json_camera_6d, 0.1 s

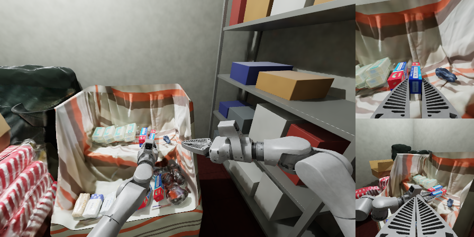R 27 102 564, -85 2 53, 48 -40 78, 0. L -162 145 860, -9 -28 96, 98 14 13, 28. Base. Camera 566, 0 -89 -46
{"right": {"position": [0.027, 0.102, 0.564], "rotation": [-0.229, -0.915, -0.331, 0.480, -0.402, 0.780], "gripper": 0.000}, "left": {"position": [-0.162, 0.145, 0.860], "rotation": [0.171, -0.950, -0.259, 0.981, 0.141, 0.130], "gripper": 0.028}, "base": [0.000, 0.000, 0.000]}

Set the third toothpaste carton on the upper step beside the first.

{"right": {"position": [0.027, 0.102, 0.564], "rotation": [-0.230, -0.916, -0.330, 0.480, -0.402, 0.780], "gripper": 0.000}, "left": {"position": [-0.158, 0.142, 0.881], "rotation": [0.096, -0.952, -0.291, 0.991, 0.063, 0.119], "gripper": 0.024}, "base": [0.000, 0.000, 0.000]}
